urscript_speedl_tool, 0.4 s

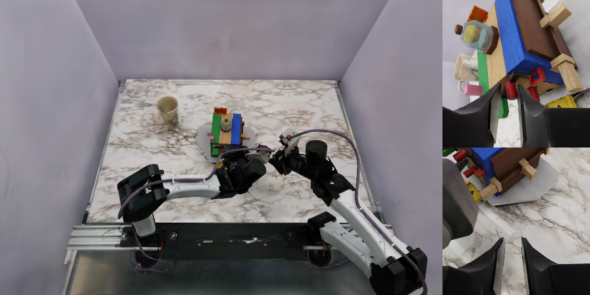R 192 783 405, -63 42 66, 72 0 69, 21. L 39 793 446, 3 26 97, 59 77 -22, 20. Camera 951, 1 87 50, 100 -1 0

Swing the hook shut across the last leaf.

speedl(in_tool([0.000, 0.000, 0.000, 0.00, 0.00, 0.00]), a=5) # right
rq_move(189) # right
speedl(in_tool([0.001, 0.000, 0.001, 0.00, 0.00, 0.02]), a=5) # left
rq_move(196) # left
